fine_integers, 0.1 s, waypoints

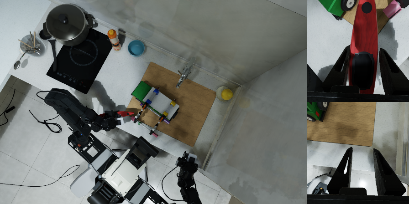R 297 -202 202, 67 25 -70, 34 -94 -1, 30. L 206 250 131, 64 -9 -76, -60 -68 -42, 40. Camera 237 8 1458, 12 10 -99, 65 -76 1
29671,-20210,20176,-27310,-4656,-11402,3004,20644,24972,13058,-25385,11476,-9782,4038

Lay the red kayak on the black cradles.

29668,-20202,20176,-27302,-4640,-11421,3052,20596,21764,13942,-24229,13512,-10455,0
